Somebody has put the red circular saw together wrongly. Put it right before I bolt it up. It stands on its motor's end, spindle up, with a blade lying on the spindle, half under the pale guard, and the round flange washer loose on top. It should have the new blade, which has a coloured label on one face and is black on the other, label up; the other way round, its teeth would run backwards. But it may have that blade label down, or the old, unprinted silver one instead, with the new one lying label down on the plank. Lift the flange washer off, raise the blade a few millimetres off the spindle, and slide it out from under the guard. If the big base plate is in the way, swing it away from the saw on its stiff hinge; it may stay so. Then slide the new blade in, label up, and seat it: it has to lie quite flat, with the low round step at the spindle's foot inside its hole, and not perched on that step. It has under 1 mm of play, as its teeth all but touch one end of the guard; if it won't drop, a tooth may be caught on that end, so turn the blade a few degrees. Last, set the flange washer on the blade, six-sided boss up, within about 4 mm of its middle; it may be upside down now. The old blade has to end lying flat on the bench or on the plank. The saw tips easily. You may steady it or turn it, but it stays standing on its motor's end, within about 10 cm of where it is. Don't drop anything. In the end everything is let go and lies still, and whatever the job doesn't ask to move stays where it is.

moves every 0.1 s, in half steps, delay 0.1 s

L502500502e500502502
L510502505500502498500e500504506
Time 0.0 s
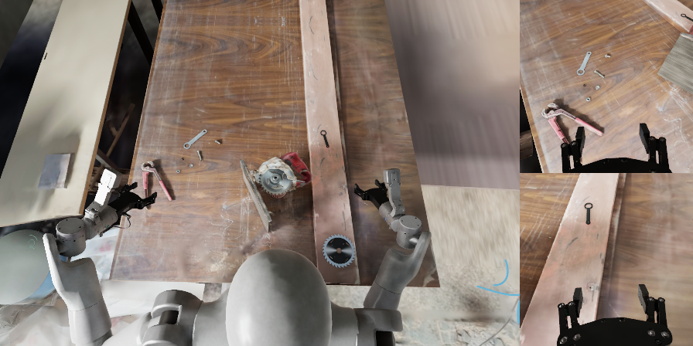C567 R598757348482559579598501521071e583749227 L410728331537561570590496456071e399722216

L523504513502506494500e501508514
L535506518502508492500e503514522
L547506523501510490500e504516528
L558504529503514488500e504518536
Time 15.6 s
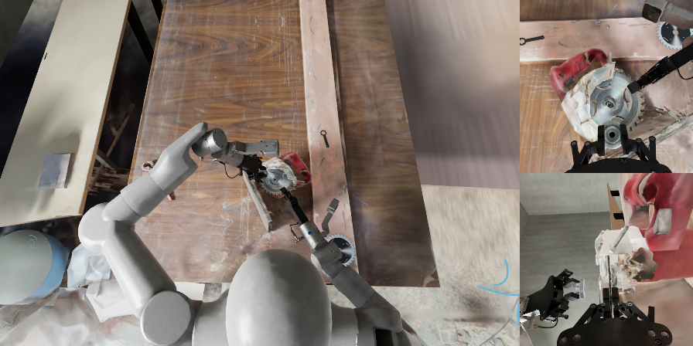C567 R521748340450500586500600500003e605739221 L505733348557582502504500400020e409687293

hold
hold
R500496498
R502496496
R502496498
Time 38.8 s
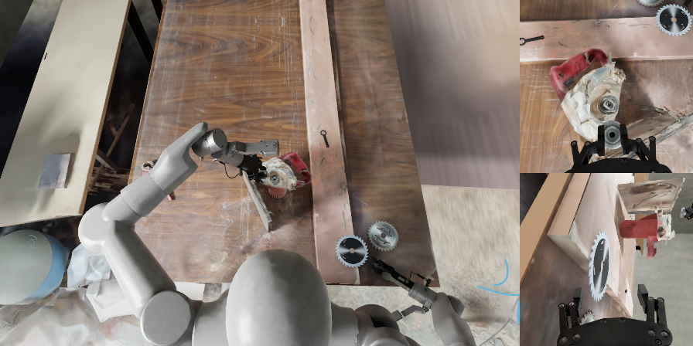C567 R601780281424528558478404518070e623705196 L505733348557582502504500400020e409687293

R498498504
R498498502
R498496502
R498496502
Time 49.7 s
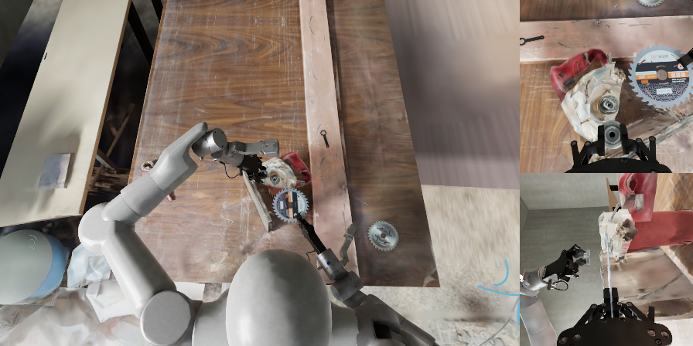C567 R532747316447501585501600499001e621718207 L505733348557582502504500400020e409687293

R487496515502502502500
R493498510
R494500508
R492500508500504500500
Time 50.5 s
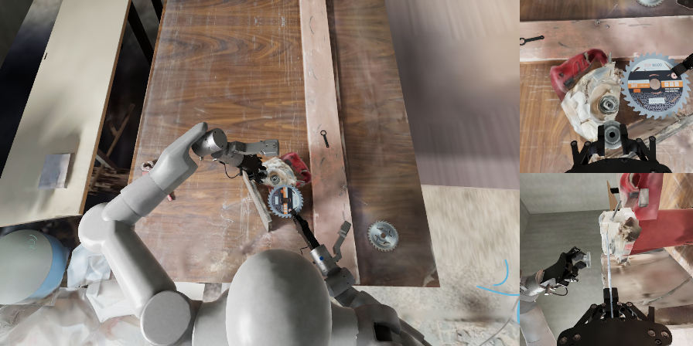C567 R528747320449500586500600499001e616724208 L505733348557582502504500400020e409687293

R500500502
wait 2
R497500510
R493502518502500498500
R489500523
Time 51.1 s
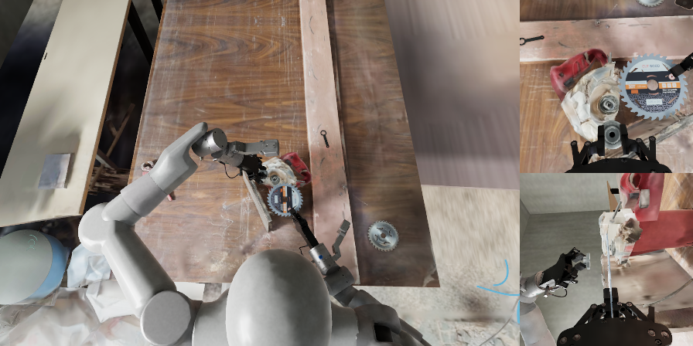C567 R528747321449500586500600500001e615726208 L505733348557582502504500400020e409687293

R489498523502498500500
R489498523
R491500523
R489500523
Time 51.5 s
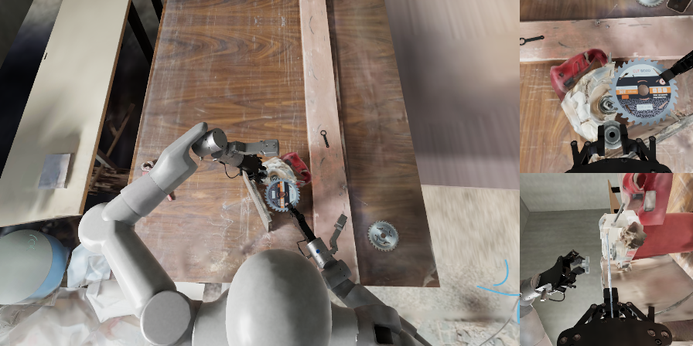C567 R525747326448500586501600500001e613729211 L505733348557582502504500400020e409687293

R487498525500498500500
R487498527
R490498529
R491500527
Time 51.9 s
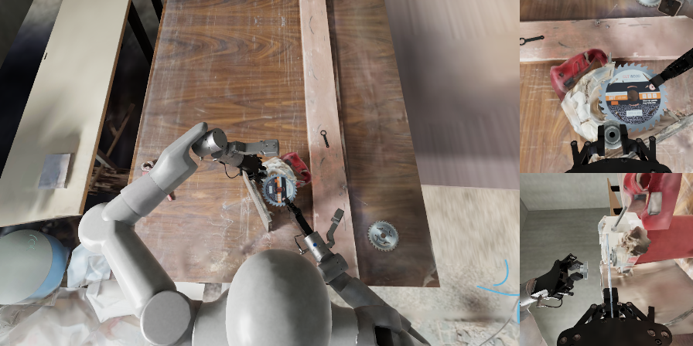C567 R523747331447500585501600500001e611733215 L505733348557582502504500400020e409687293

R493500526
R497500516
R497498516
R497502516
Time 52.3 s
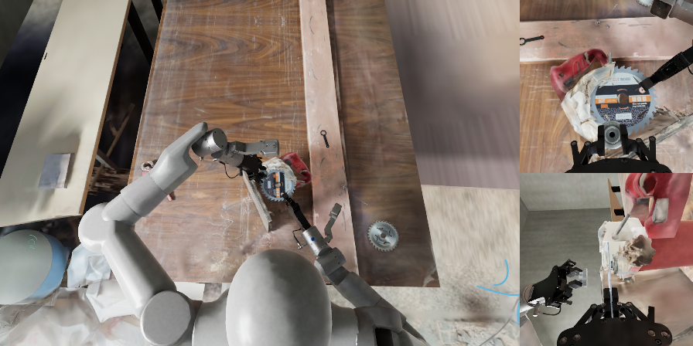C567 R522748335448500585501600500001e609736218 L505733348557582502504500400020e409687293

R497500516e484512505
R497500510e488510501
R499498512
R499500514
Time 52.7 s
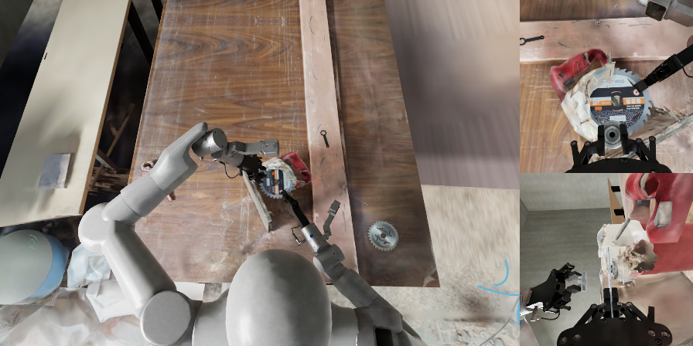C567 R521748337447500585501600500001e607737219 L505733348557582502504500400020e409687293

R497500514
R497500510
R498500506
hold
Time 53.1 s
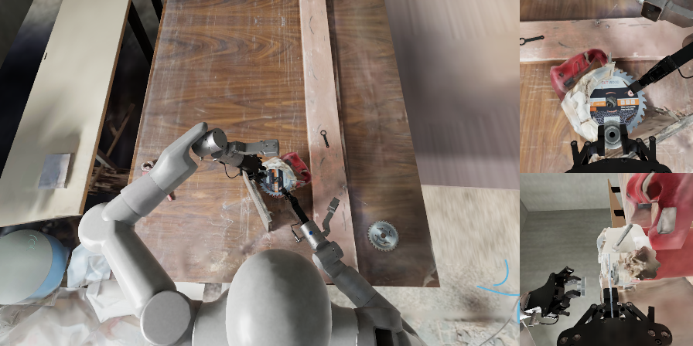C567 R521748340448500585501600501001e606738221 L505733348557582502504500400020e409687293

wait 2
R498502500
R496502500
R494502500
R494502500
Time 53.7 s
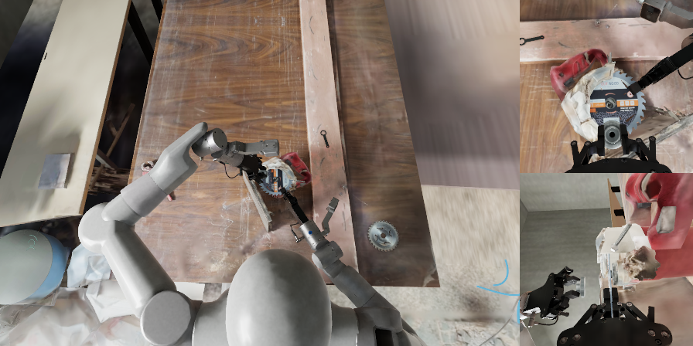C567 R520748340447500585501600500001e605739221 L505733348557582502504500400020e409687293

R496504500
R498506500
R498508500
R498512500
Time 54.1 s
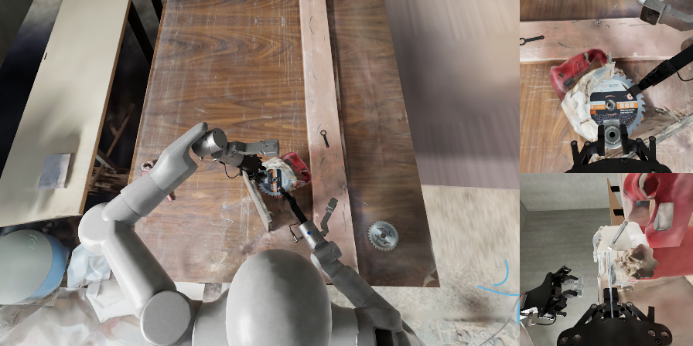C567 R519749340448500585501600500001e604739221 L505733348557582502504500400020e409687293

R498508500
R498506502
R498506502
R500506502
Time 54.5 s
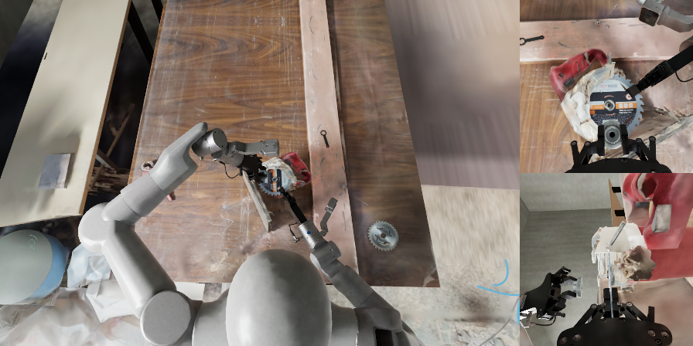C567 R519749340448499585500600501001e604740221 L505733348557582502504500400020e409687293

R500504502
R500504504
R502504500
R502502496
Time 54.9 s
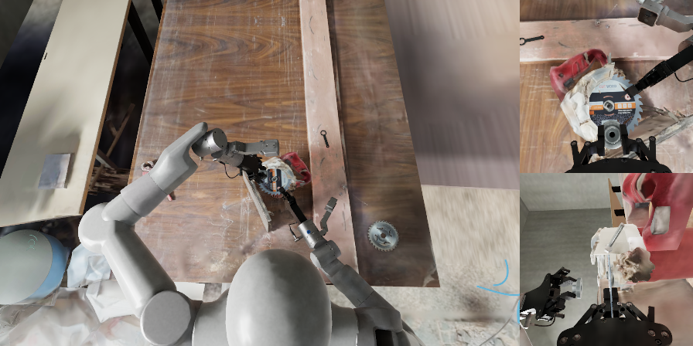C567 R519749341447499585500600501001e604740222 L505733348557582502504500400020e409687293

R502502496
hold
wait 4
R500502500500500500514
R500502500500500500514
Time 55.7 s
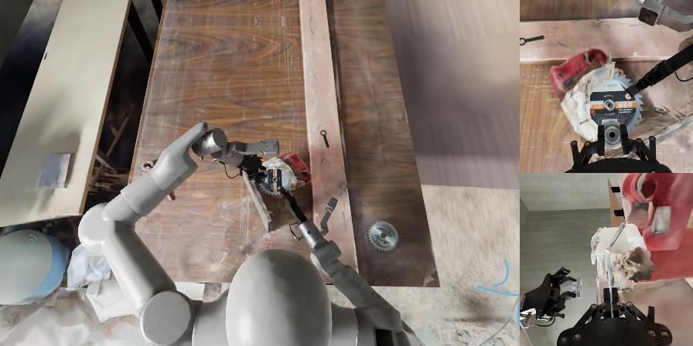C567 R520750341448500585501600501002e604740221 L505733348557582502504500400020e409687293

R500502500500500500511
hold
hold
hold
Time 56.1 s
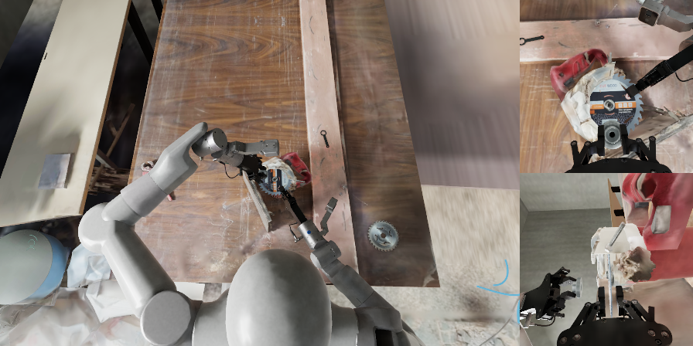C567 R520750340448500585501600501014e605738220 L505733348557582502504500400020e409687293

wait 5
R517504479e517486483
R548510431e551450449
R564508396e576416432
R547510407e563422448
R517508453e531460478
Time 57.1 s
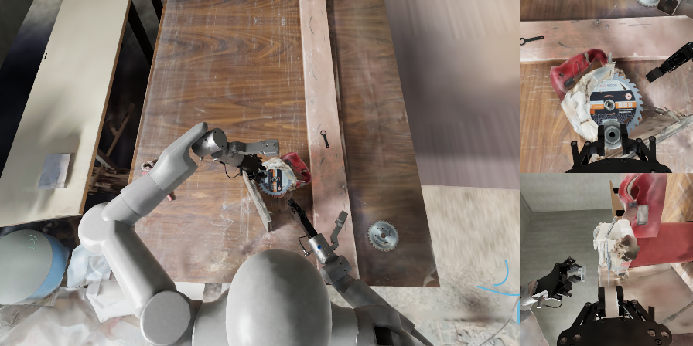C567 R528750327448499585500600502014e613730213 L505733348557582502504500400020e409687293

R503502488
R502496500
R500496500
R500496500
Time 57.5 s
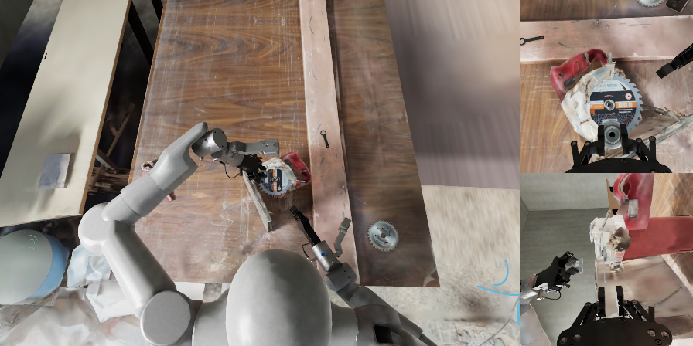C567 R530751323447500585501600500014e616726211 L505733348557582502504500400020e409687293

R500496502
R500496502
R500496502
R500496500
R500496500
R500496500
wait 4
L510508501
L518516501
